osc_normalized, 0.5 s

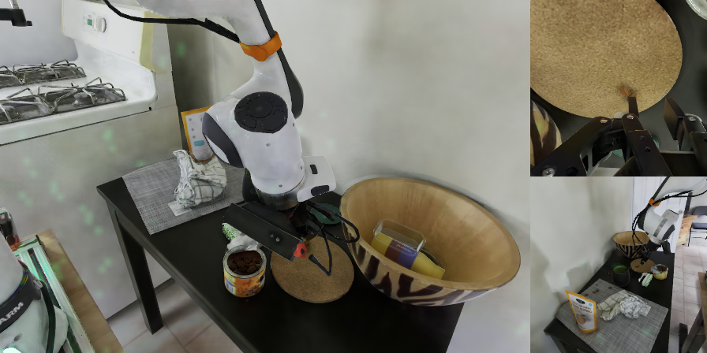R 479 -155 69, 39 5 -92, -12 99 0, 31. Camera 92 -423 513, 61 58 -54, 71 -70 5

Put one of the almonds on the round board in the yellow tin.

[0.046, -0.021, -0.022, 0.006, -0.039, 0.005, 0.33]
